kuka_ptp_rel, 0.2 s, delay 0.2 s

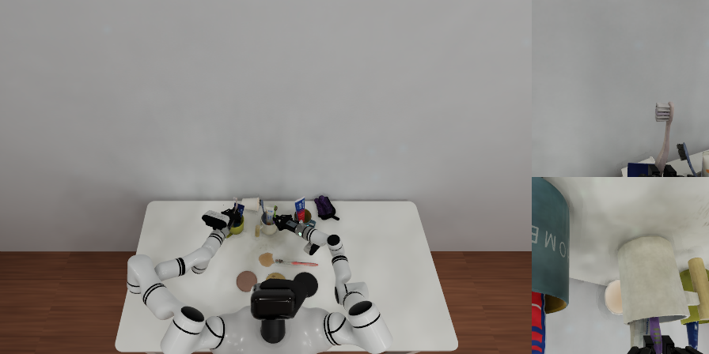R joints 38 122 -70 -42 77 45 97, 529 -38 134, 61 67 -43, -71 70 9, 12. L joints -41 -75 153 99 20 -39 -103, 519 143 237, 84 -27 -48, -33 -94 -5, 10. Camera -162 41 1469, 57 -2 -82, -3 -100 1

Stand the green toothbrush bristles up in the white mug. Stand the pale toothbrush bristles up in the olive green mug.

R: PTP_REL {A1 -0.31, A2 -0.57, A3 -2.18, A4 0.15, A5 2.21, A6 -0.91, A7 -0.32}
R: GRIP(27.1)
L: PTP_REL {A1 3.07, A2 -4.25, A3 -0.20, A4 -4.97, A5 5.82, A6 2.39, A7 -1.57}
L: GRIP(0.0)
